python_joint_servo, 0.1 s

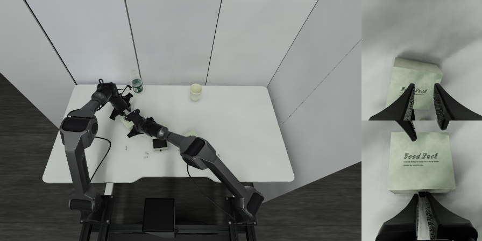R joints 53 150 -122 -12 31 17, 396 189 20, 44 41 -80, 70 -71 1, 9. L joints -4 124 -95 -9 58 -58, 455 242 68, 12 -16 -98, 84 -51 18, 25. Camera -118 -26 941, 52 -2 -85, 1 -100 3
right.servo_j([0.929, 2.618, -2.123, -0.217, 0.542, 0.296])
right.gripper.move(0.009)
left.servo_j([-0.076, 2.167, -1.660, -0.164, 1.009, -1.007])
left.gripper.move(0.025)

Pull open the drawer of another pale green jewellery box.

right.servo_j([0.990, 2.670, -2.224, -0.416, 0.638, 0.637])
right.gripper.move(0.006)
left.servo_j([-0.082, 2.178, -1.677, -0.164, 1.017, -1.013])
